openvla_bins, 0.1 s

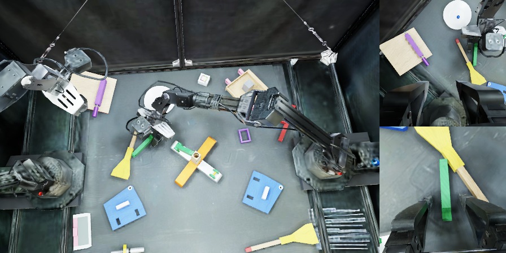R -158 57 1005, -45 72 53, -73 -64 25, 44. L -315 -71 770, 16 14 98, 74 64 -22, 43. Camera 981, -1 -32 -95

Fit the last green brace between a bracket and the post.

127 128 128 128 128 128 166 128 128 128 128 128 128 160
